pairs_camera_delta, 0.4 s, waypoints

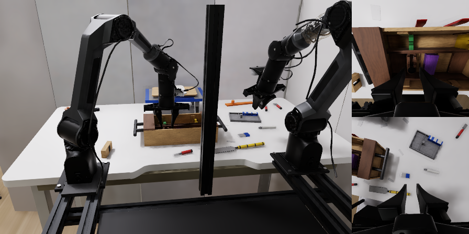R 298 -42 949, -12 74 66, 93 -15 34, 22. L -34 29 969, -1 91 41, 99 -4 11, 34. Camera 475, 0 -92 -40

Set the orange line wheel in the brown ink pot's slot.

R: position x=+0 y=+0 z=+0 rotation rx=+0.0 ry=+0.0 rz=-0.1 | L: position x=+3 y=-3 z=-1 rotation rx=+0.1 ry=+0.2 rz=+0.1 grip=-1
